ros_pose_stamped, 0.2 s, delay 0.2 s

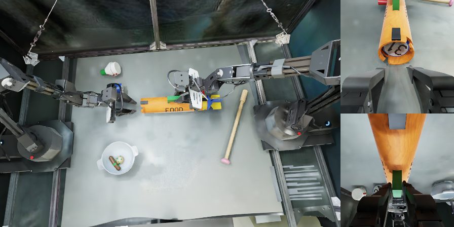R 128 -58 90, 2 68 -73, -100 4 1, 16. L 133 119 29, -5 -89 -46, -100 5 1, 30. Camera -181 -17 835, 32 -1 -95, -9 -100 -1
right_pose: {position: {x: 0.1283, y: -0.0577, z: 0.0896}, orientation: {x: -0.645, y: 0.670, z: 0.258, w: 0.262}}
right_gripper: {position: 0.0161}
left_pose: {position: {x: 0.1327, y: 0.1194, z: 0.0294}, orientation: {x: 0.592, y: -0.614, z: 0.356, w: 0.381}}
left_gripper: {position: 0.0297}

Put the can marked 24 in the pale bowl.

right_pose: {position: {x: 0.1283, y: -0.0577, z: 0.0896}, orientation: {x: -0.646, y: 0.670, z: 0.258, w: 0.262}}
right_gripper: {position: 0.0000}
left_pose: {position: {x: 0.1429, y: 0.1392, z: 0.0518}, orientation: {x: 0.586, y: -0.653, z: 0.381, w: 0.291}}
left_gripper: {position: 0.0615}
